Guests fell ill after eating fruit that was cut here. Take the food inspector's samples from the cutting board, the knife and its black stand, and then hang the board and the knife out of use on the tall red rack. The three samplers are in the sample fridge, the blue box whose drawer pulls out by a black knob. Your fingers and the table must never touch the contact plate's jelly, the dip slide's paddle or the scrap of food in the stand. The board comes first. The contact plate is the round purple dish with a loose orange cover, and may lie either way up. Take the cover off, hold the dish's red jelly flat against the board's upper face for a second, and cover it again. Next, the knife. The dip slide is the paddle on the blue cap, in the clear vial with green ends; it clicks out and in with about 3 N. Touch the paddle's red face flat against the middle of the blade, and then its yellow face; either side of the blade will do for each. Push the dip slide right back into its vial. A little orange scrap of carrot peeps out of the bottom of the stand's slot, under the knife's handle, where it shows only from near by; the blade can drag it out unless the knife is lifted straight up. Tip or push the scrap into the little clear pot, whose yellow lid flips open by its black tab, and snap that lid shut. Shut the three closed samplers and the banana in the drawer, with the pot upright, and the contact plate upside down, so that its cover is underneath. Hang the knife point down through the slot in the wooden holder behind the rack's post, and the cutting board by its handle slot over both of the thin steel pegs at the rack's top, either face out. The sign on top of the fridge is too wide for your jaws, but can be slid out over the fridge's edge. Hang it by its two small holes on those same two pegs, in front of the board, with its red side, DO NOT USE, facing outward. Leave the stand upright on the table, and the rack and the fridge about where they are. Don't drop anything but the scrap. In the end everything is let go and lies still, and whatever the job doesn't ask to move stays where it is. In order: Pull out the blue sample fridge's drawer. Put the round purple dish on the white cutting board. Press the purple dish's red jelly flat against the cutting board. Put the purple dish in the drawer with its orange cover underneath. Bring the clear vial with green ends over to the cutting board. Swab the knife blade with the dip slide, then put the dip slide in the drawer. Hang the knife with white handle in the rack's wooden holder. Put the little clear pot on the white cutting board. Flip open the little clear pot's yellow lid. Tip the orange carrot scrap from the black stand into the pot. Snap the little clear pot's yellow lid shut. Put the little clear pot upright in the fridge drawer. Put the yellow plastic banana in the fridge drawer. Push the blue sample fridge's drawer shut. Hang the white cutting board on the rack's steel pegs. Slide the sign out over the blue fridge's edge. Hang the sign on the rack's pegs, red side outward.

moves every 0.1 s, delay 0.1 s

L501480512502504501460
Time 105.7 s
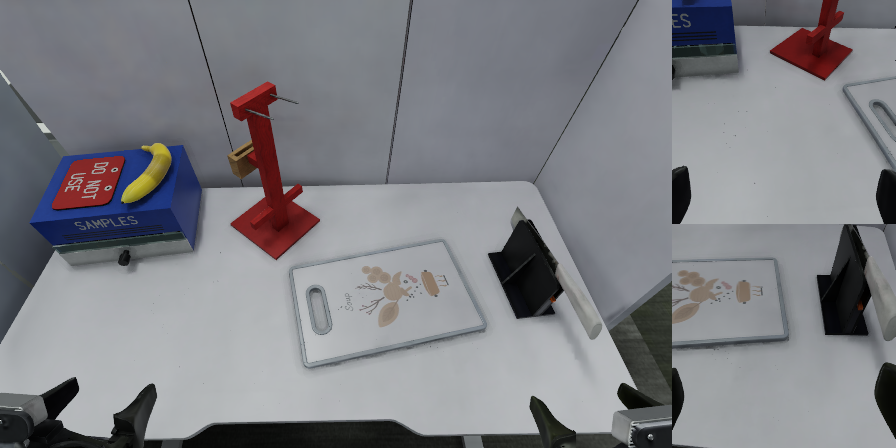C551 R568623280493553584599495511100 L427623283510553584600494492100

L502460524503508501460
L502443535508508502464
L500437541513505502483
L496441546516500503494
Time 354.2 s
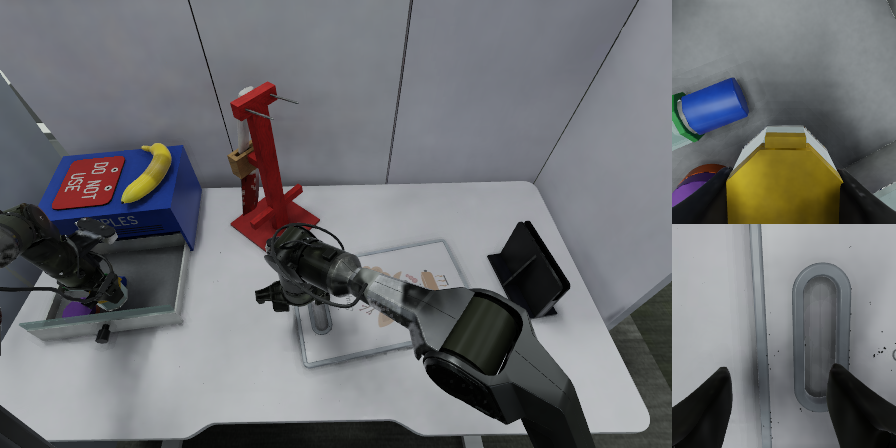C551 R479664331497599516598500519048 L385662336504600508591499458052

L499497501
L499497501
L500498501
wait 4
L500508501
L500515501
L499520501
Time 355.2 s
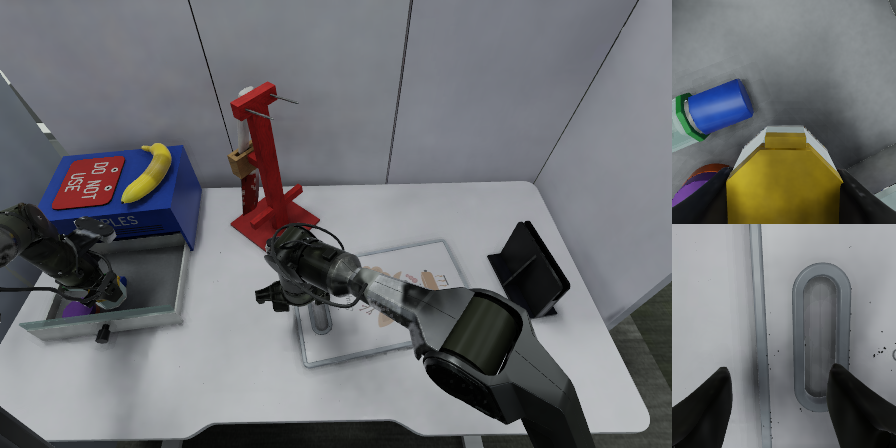C551 R479664331497599516598500519048 L384662337503599510591501459052

L501519499
L502518498
L502517498
L502517497
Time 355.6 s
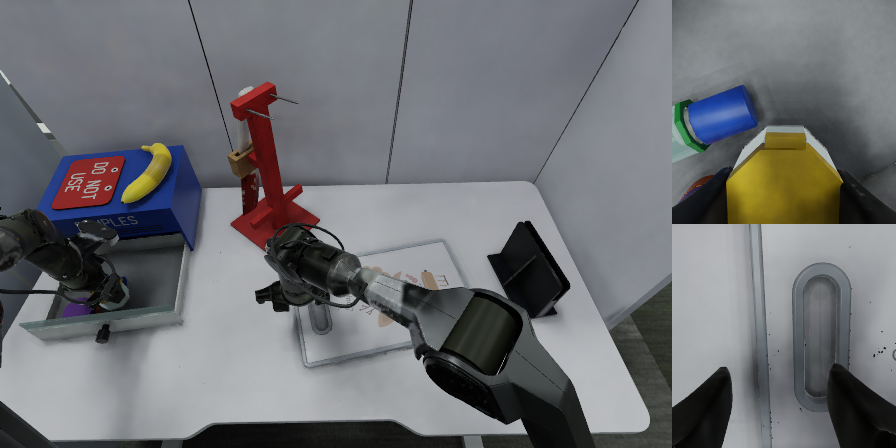C551 R479664331497599516598500519048 L384665337503599510592502460052

L502517497
L502517497
L502517497
L502516496
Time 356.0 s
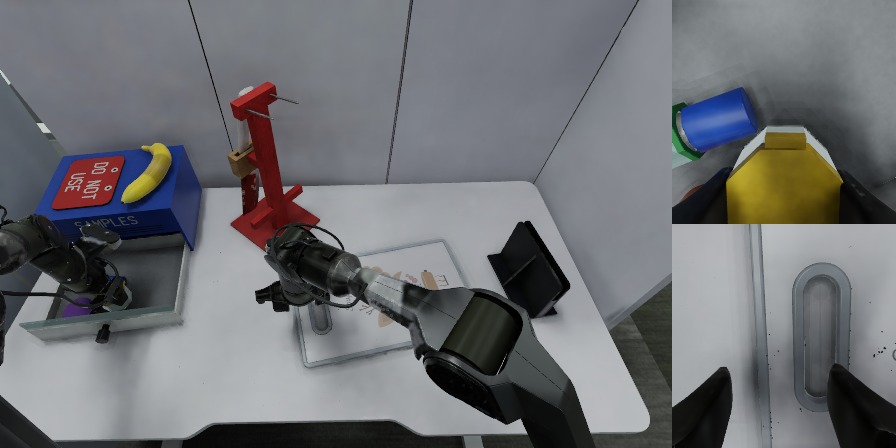C551 R479664331497599516598500519048 L383669338503599510592502461052

L502513496
L502510496
L503508496498501499514
L503508496498501499510
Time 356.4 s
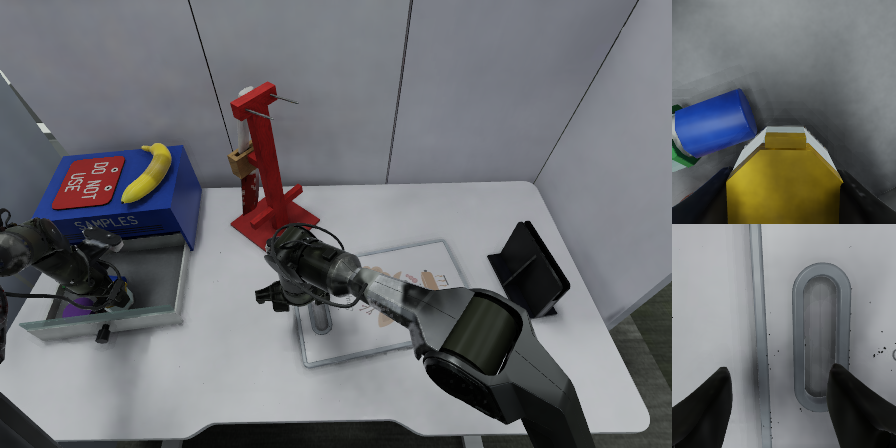C551 R479664331497599516598500519048 L383670338503599510592502461054

L503508496498501499506
L502507496
L501505497
L501502498
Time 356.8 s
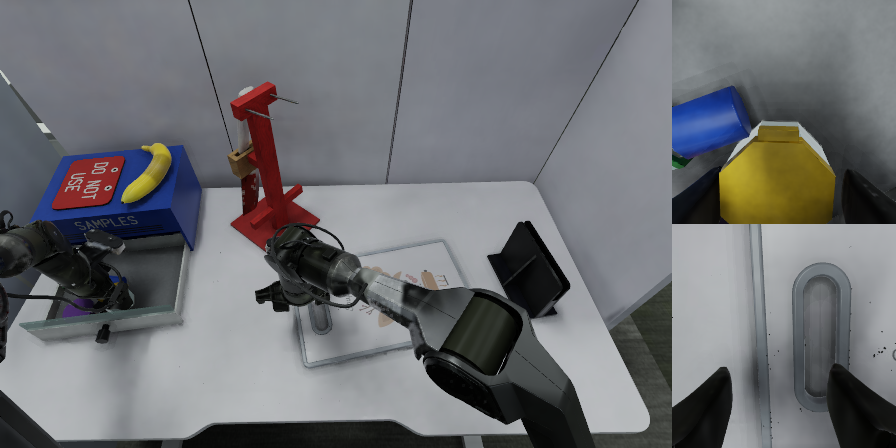C551 R479664331497599516598500519048 L384672337504600509592500460062

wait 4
L500484500
L499468500
L501448501502499500500
L503433503505499502500
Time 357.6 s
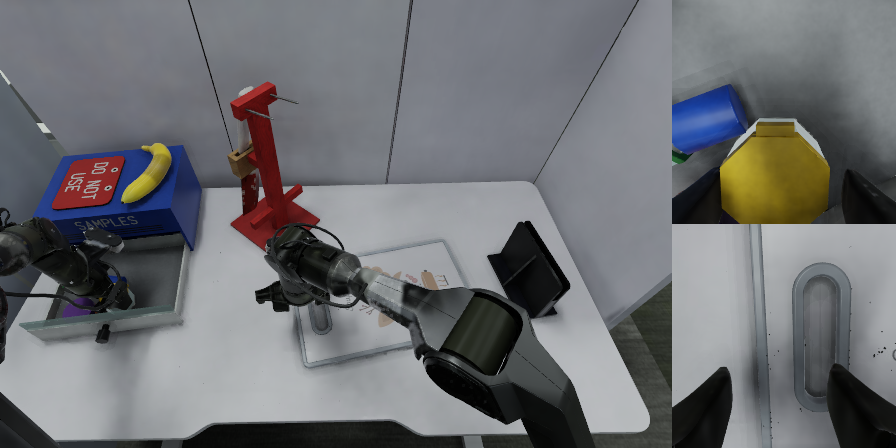C551 R479664331497599516598500519048 L384666337505599509591500459062

L510427507511496503500
L516426511515493504500
L520429521518491502500
L523432530520491500500
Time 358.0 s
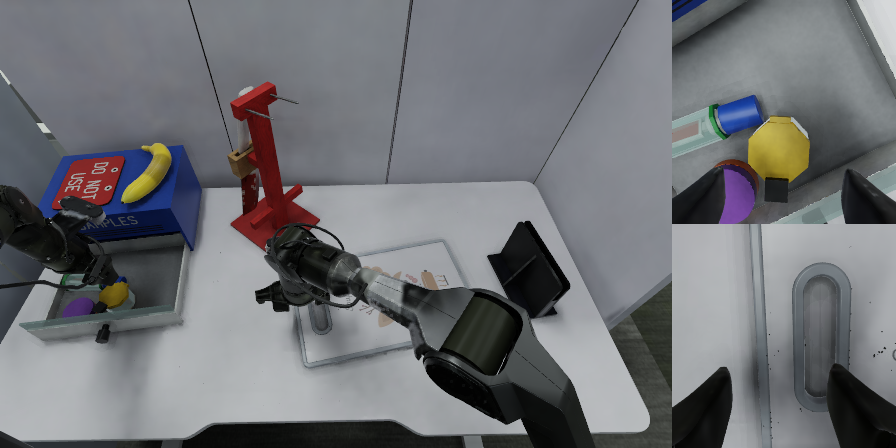C551 R479664331497599516598500519048 L388644340500597523593508464062

L522439542520491497500
L521445551519491496500
L516458552515491495500
L512472549511492494500
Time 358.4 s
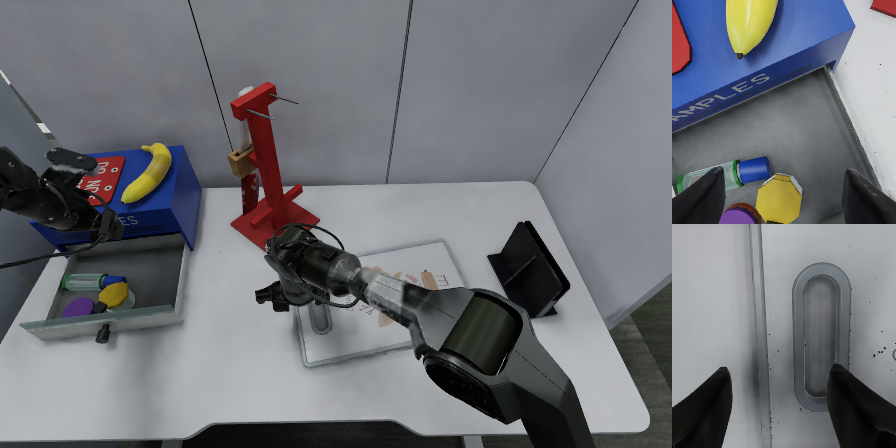C551 R479664331497599516598500519048 L394626355500591542596512475062

L510482545508494494500
L507488532506496495500
L506490533505496495500
L505492538506496495500
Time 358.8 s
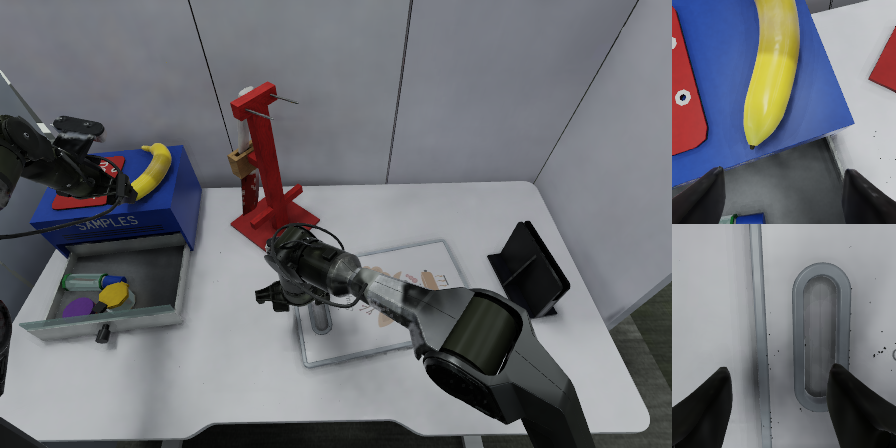C551 R479664331497599516598500519048 L396624366502588547598509480062

L506492543506495495500
L506494534505496495500
L505495529505496496500
L504495525504497497500
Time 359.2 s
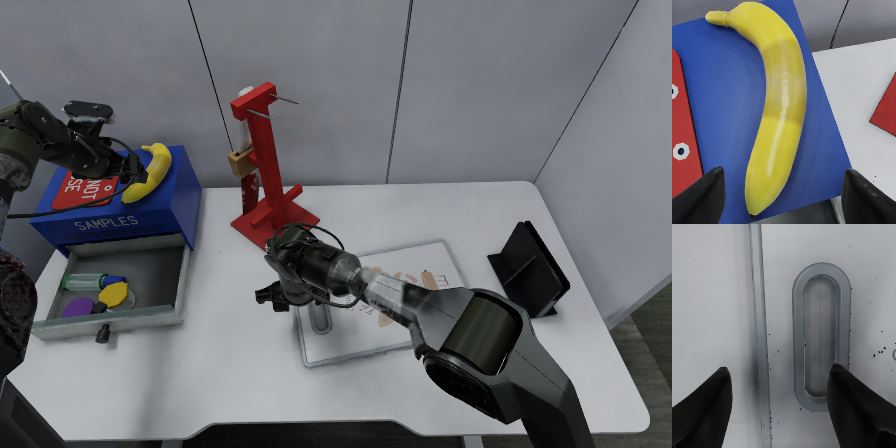C551 R479664331497599516598500519048 L397624378504586552599505484062

L503495524504497497500
L503495521504498497500
L503495517504498498500
L503495514503498498500
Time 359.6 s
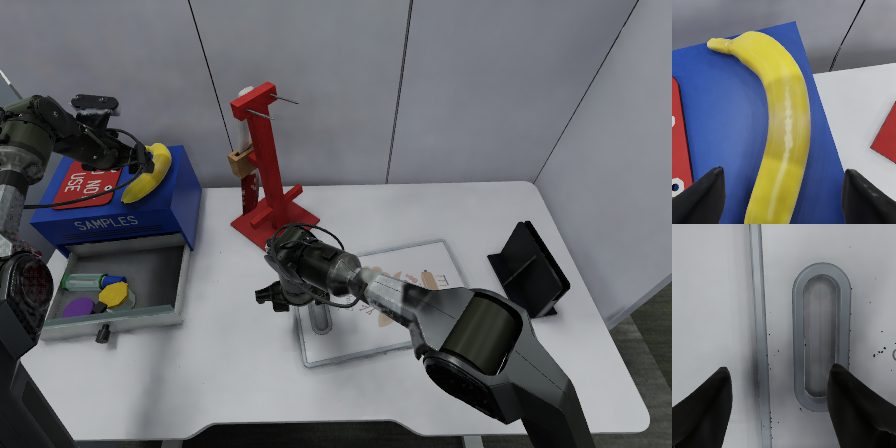C551 R479664331497599516598500519048 L398625386505584554599503486062

L502494513503498498500
L502493512503499498500
L502494511503499499500
L502494510503499499500
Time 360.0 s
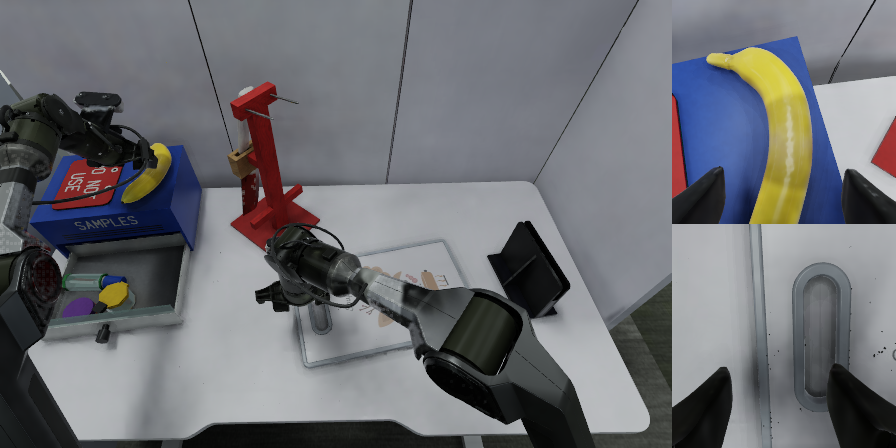C551 R479664331497599516598500519048 L398625389506583556599502487062

L502494508
L502493506
L502493504
L503492503
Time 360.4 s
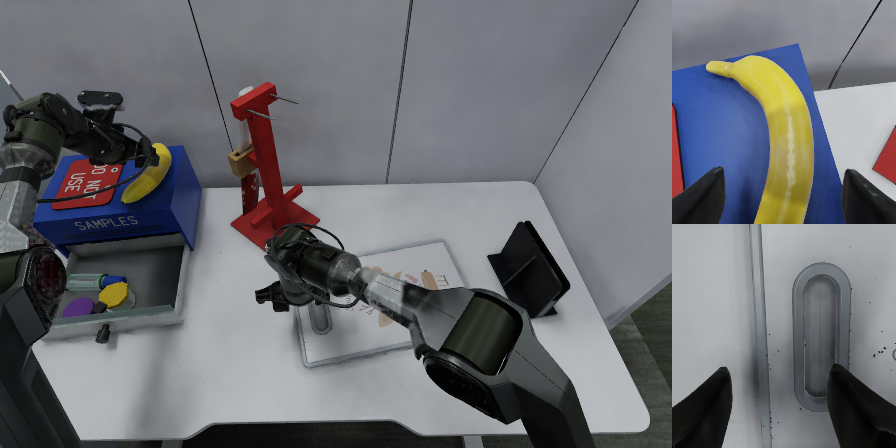C551 R479664331497599516598500519048 L398625391506583556599502488062

L503492502
L502493502
L502494501
L501495501
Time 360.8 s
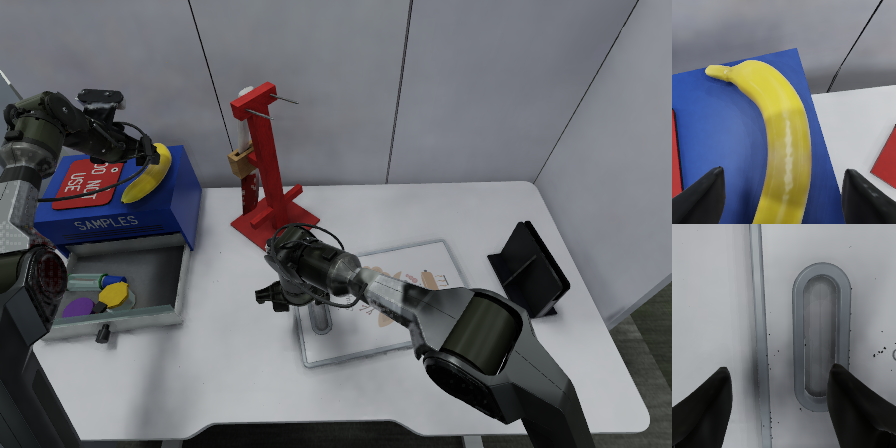C551 R479664331497599516598500519048 L398625391506582557599501488062

L501496500
L500498500
hold
hold
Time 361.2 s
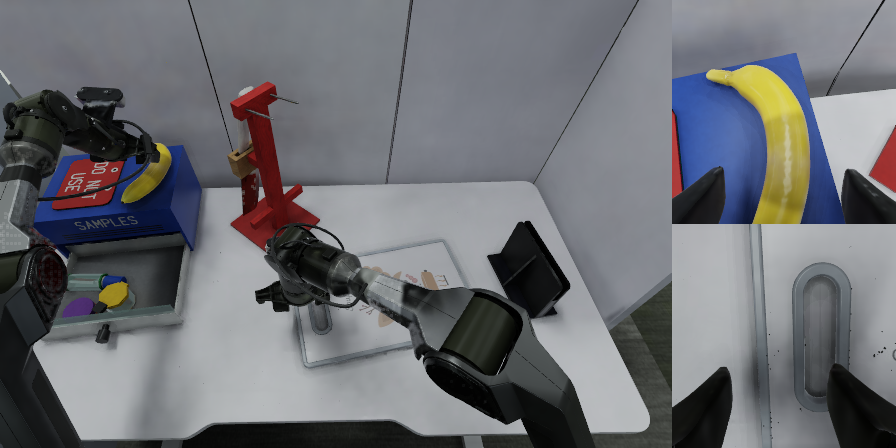C551 R479664331497599516598500519048 L399624392506582558599501488062

L501510505500498500500
L501519509
L502524512500497500500
L500527512
L499524511499497500500
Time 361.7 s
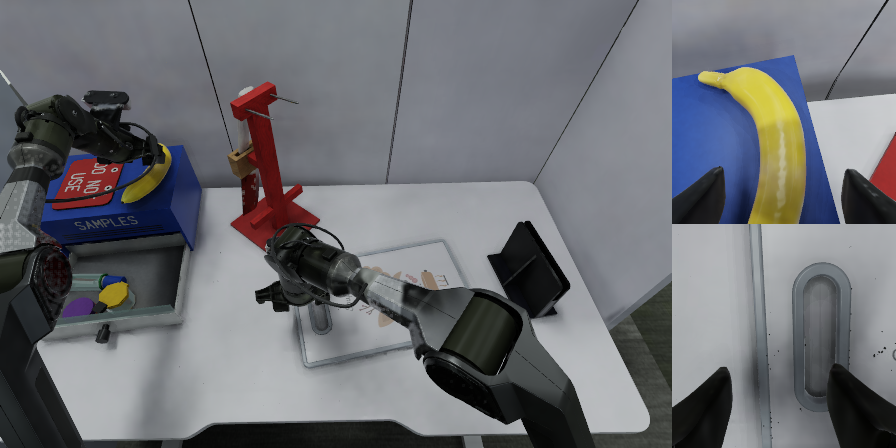C551 R479664331497599516598500519048 L400627394505581558600500490062

L498520509
L498516508
L498513507
L498512506
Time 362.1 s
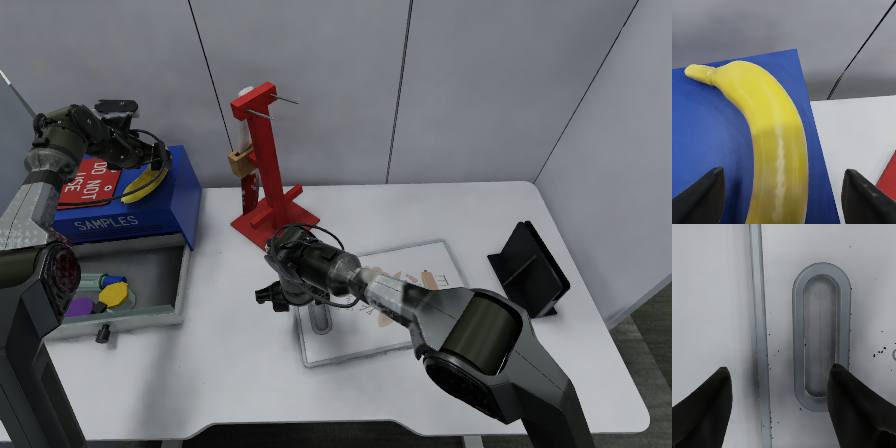C551 R479664331497599516598500519048 L400633396505582557600499492062

L498512506
L498512506
L498511505
L498509504
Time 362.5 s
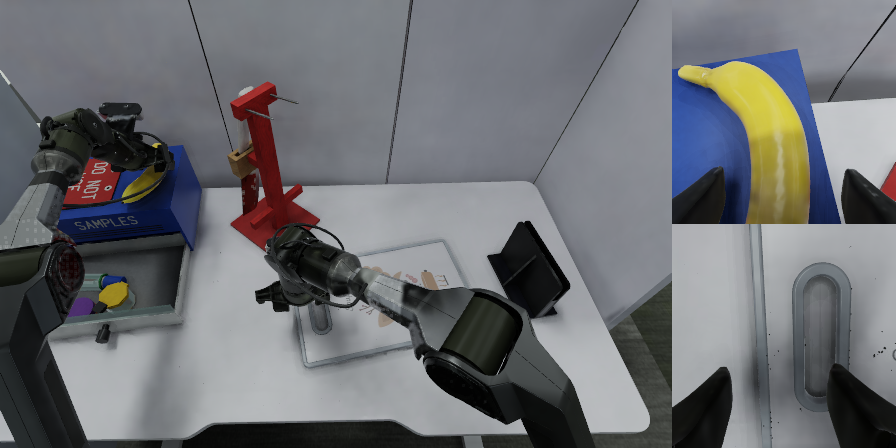C551 R479664331497599516598500519048 L401635397505582558600500492062

L498507503
L497505502500499502495
L497504502500499502495
L497504502500499501490
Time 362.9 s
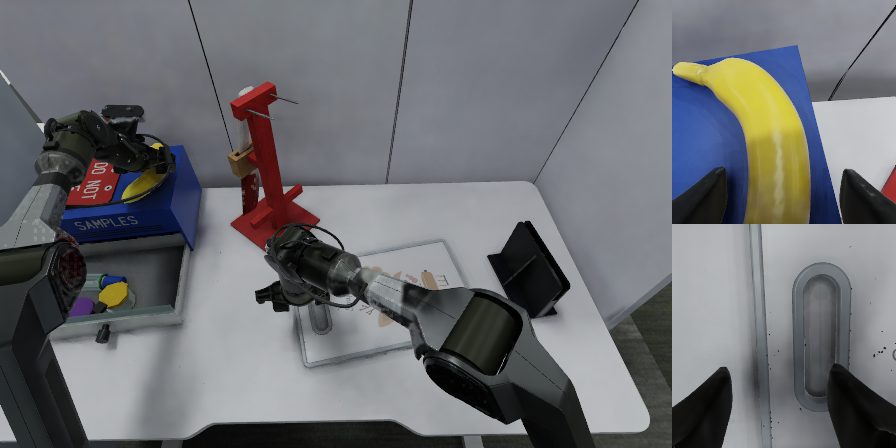C551 R479664331497599516598500519048 L401636398504582557600500493058

L498504501500500501490
L499503501500500500490
L499501500500500500490
L499501500500500500490
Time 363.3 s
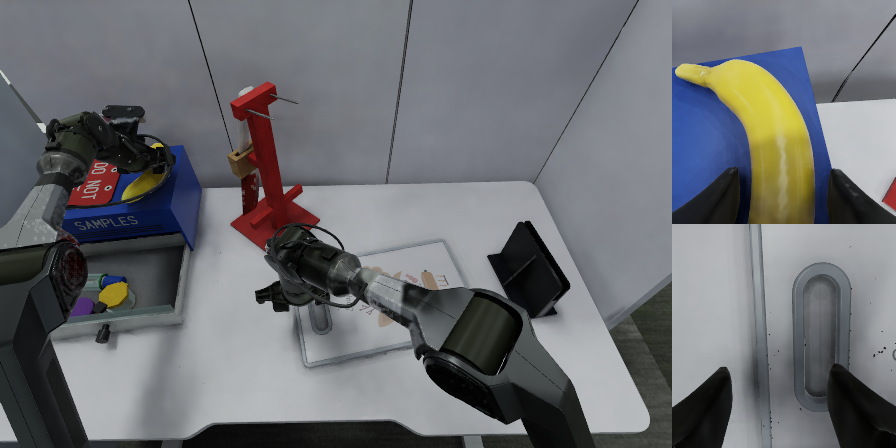C551 R479664331497599516598500519048 L400637398504582557600501493045

L499501500500500500490
L500501500500500500490
L500501499500500500490
L500501499500500500490
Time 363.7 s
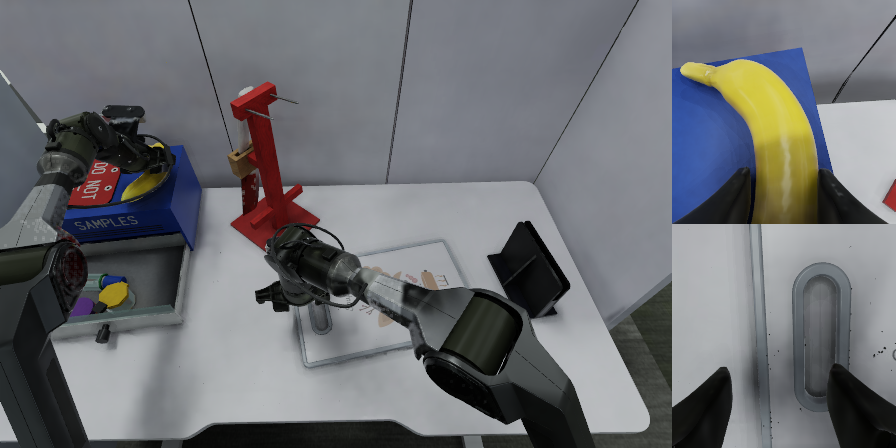C551 R479664331497599516598500519048 L400637399503582558600501493034

L500501499500500500490
L500501499499500500495
L500501499499500500495
L500501499499500500495
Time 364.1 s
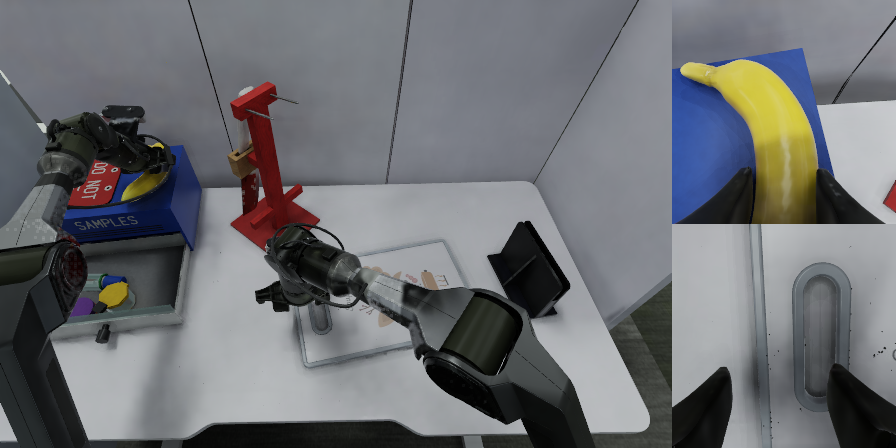C551 R479664331497599516598500519048 L400637399503581558600501493033

L500501499499500500505
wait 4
L500484494
L500468490
L499467477500494500500
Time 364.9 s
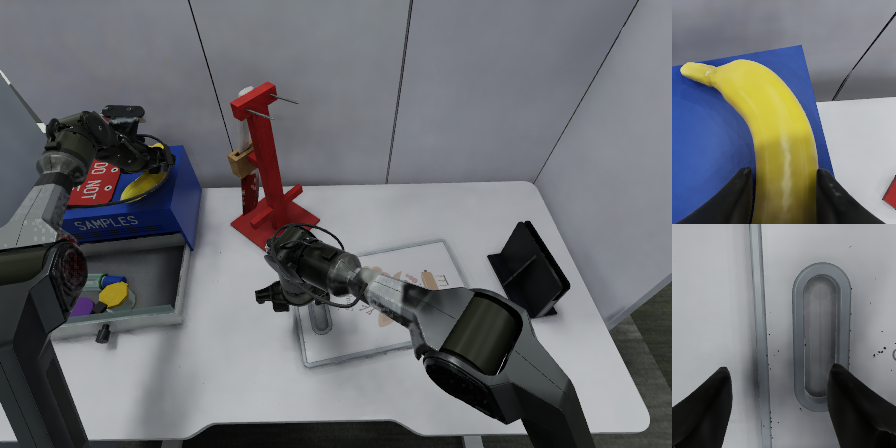C551 R479664331497599516598500519048 L400636397504583555600500492033

L498467467503488500500
L497472468504487500500
L496480468505484501500
L497486466505482501500
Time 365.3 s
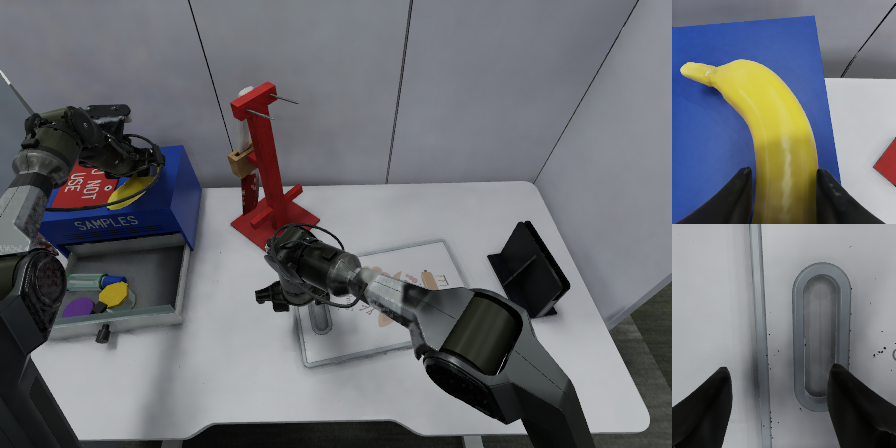C551 R479664331497599516598500519048 L399630385497585553600500506033

L499489471506484501500
L498489470506484501500
L497489467506483501500
L498489471506484501500
